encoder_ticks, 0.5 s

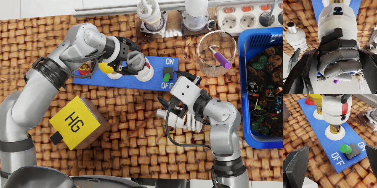R joints -10 -40 -8 -21 23 36 57, 279 -131 101, 47 76 -45, 85 -53 -1, 73. L joints -121 20 -128 42 91 -13 63, 336 -49 137, -7 -48 -87, 99 -11 -2, 52. Camera 145 -202 853, 15 19 -97, 4 -98 -18
1937,1588,1954,1813,2304,2456,2697,73,669,2278,590,2521,3084,1896,2764,52

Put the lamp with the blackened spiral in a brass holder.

1937,1588,1954,1813,2304,2456,2697,72,669,2278,589,2515,3085,1896,2757,40
